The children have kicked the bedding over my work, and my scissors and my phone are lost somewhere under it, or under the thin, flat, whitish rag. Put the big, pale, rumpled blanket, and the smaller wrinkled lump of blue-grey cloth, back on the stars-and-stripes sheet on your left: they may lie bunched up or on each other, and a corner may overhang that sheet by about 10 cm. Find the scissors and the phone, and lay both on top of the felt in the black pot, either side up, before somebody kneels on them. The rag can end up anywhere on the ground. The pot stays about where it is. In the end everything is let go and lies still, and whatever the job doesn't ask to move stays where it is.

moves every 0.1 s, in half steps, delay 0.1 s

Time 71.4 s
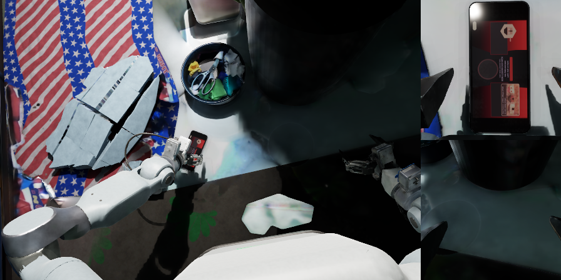C575 R578738303466561571590499544102e627641178 L443783305515591539593500463096e386651230

hold
hold
hold
hold
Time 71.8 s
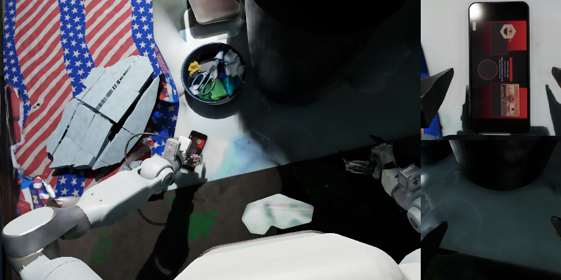C575 R578738303466561571590499544102e627641178 L443783305515591539593500463096e386651230

L500518502
L497536505
L494540499
L491532496
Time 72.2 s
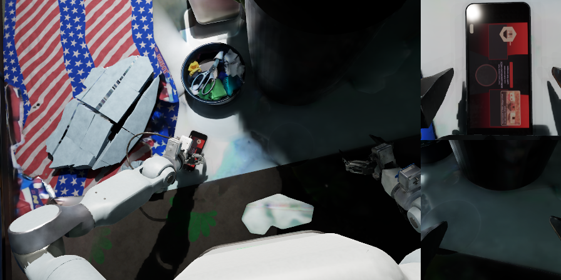C575 R578738303466561571590499544102e627641178 L444787306516590540593500462096e388653231

L495520497
L497514495
L499508496500498500460
L499504496498498500460
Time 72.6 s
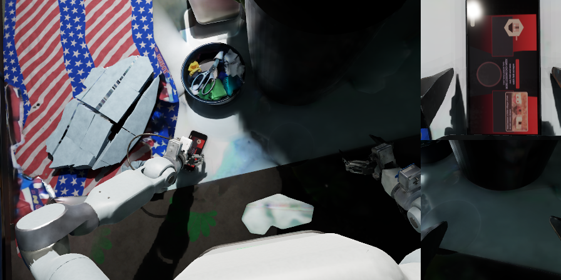C575 R578738303466561571590499544102e627641178 L443790306516590540593500463091e390655232

L498502498498500500460
L498500500500500500460
L498500500500500500460
L498500500500500502460
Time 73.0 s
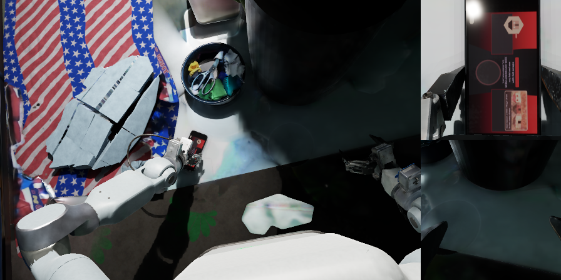C575 R578738303466561571590499544102e627641178 L443791306516591539593500463072e390655232

hold
hold
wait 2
L500478500
L500456500
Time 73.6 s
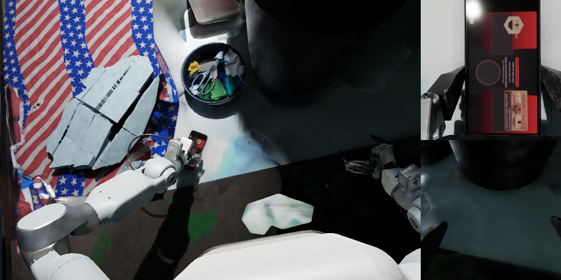C575 R578738303466561571590499544102e627641178 L443790305515591539593501463072e389654232

L509416514503498496490
L519388528504498493490
L530368545506496491490
L532362551508496491490e474462476
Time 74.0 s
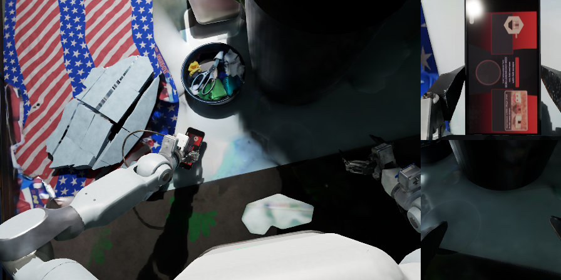C575 R578738303466561571590499544102e627641178 L443775307515591539594499465072e384647229

L544368564509496487490e484474487
L548376575509492484490
L556412599510488482490
L560444616512486480490
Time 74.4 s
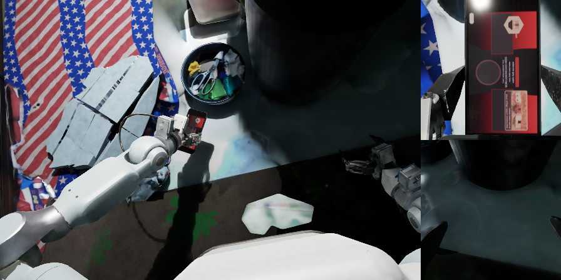C575 R578738303466561571590499544102e627641178 L451752319521588543595493469072e382642229

L565470625507488483490
L558478626500488488490
L559476632493490494490
L557476632487492502490
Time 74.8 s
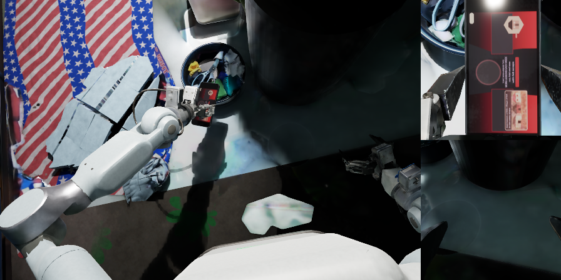C575 R578738303466561571590499544102e627641178 L465746342526585545596483477072e392648243

L557484634485494505490
L553496631483496505490e623474631
L537516609489496504490e611470606
L516530593497496505490
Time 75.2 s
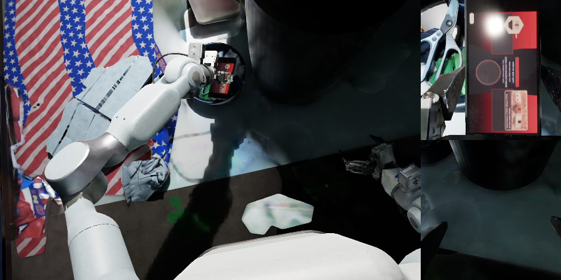C575 R578738303466561571590499544102e627641178 L479745365525590535596481480072e412648266

L501538557499496506490
L503528537
L498510522e525486519
L498500512e508484512
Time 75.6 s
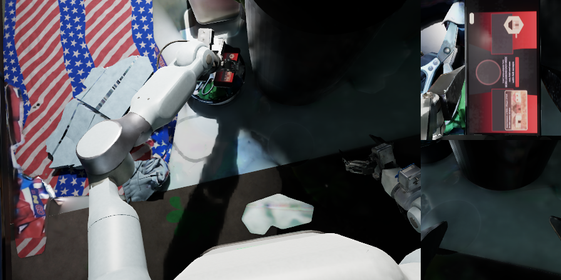C575 R578738303466561571590499544102e627641178 L482751375522591534597484482072e426647275

L494496507
L501496504
L503496505
L504498503
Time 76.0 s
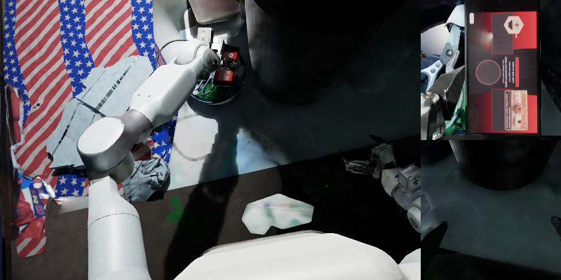C575 R578738303466561571590499544102e627641178 L481751376521591535597484482072e427645276

hold
hold
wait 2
L500522500
L500544500
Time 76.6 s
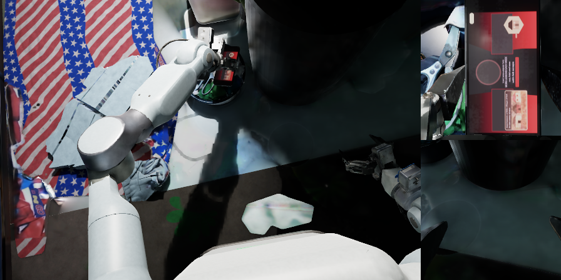C575 R578738303466561571590499544102e627641178 L482751376522591535597484482072e428645276

L497566493498500500490
L493574493
L491558496
L491542496
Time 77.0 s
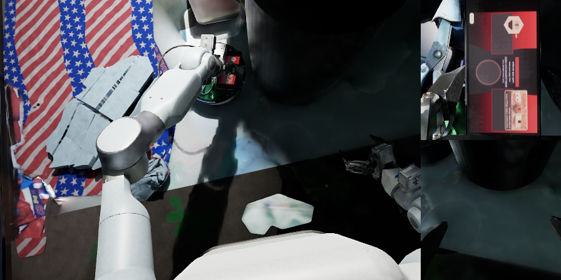C575 R578738303466561571590499544102e627641178 L483762376523591535597483481072e434649277

L492522498500500500516
L495512497500500500516e503494505
L495506497500500500515e499492504
L495504497500502502505
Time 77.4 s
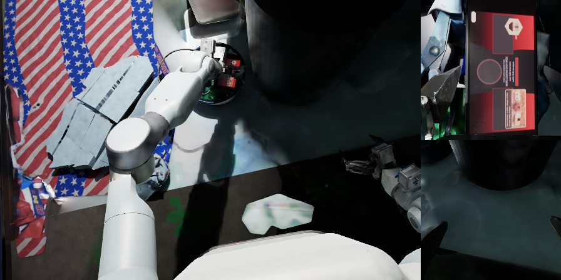C575 R578738303466561571590499544102e627641178 L482766376524591535597482482085e437650277

L496502497
L495502497
L496502497
L498502498
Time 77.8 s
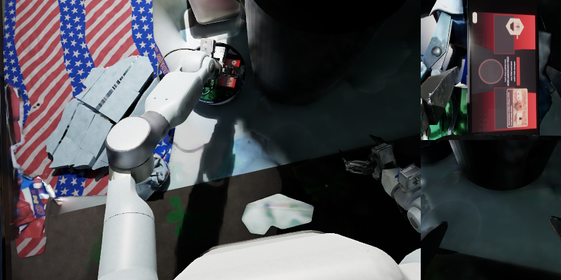C575 R578738303466561571590499544102e627641178 L482766376523591535597483481087e437650277

hold
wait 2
L495474493
L493448486
L489406482
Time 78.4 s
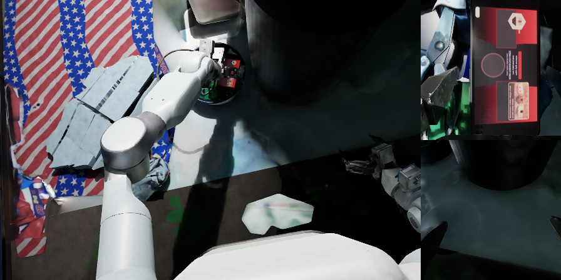C575 R578738303466561571590499544102e627641178 L480763375522591534597483482087e433648277

L497382475
L501380476
L504394478e436434491
L506424483e461440500
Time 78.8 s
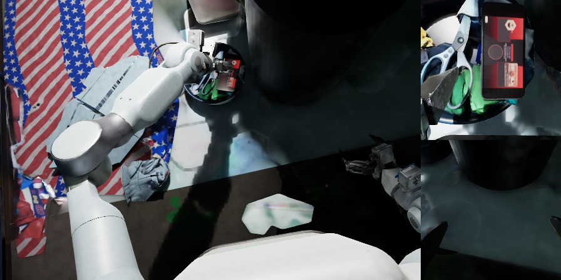C575 R578738303466561571590499544102e627641178 L476743370523591534597482483087e416639274

L498446491
L499476494
L501492496
hold
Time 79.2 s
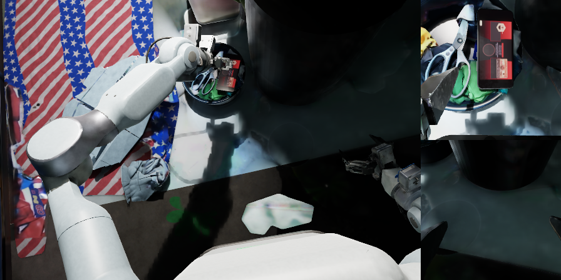C575 R578738303466561571590499544102e627641178 L476734368523591535597482481087e411632273

hold
hold
hold
hold
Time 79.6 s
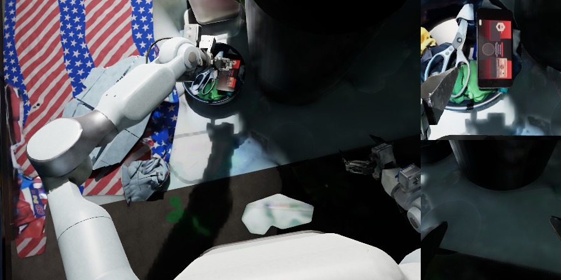C575 R578738303466561571590499544102e627641178 L476734368523591535597482481087e411632273

hold
hold
hold
hold
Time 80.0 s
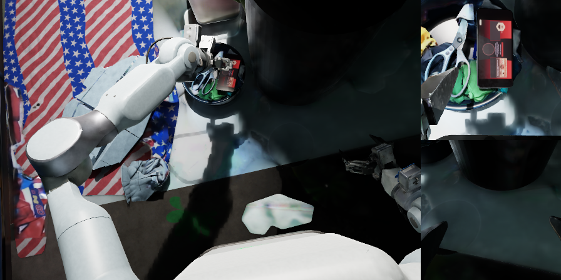C575 R578738303466561571590499544102e627641178 L476734368523591535597482481087e411632273

hold
hold
hold
hold
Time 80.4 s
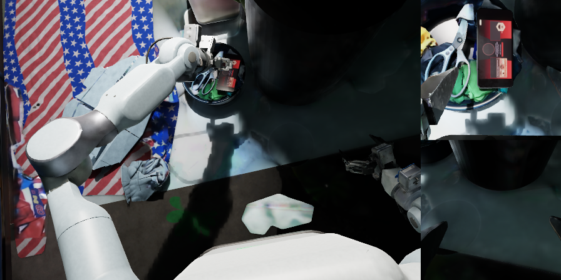C575 R578738303466561571590499544102e627641178 L476734368523591535597482481087e411632273

done
